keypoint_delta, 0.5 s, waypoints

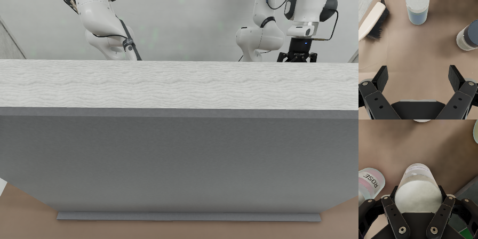R -203 791 485, 0 100 0, 64 0 -77, 77. L 483 606 679, 0 88 -47, -100 0 1, 88. Camera 879, 1 80 60, 100 -1 0

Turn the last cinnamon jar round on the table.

R502503496527499470475499530 L500500500500501500500501500
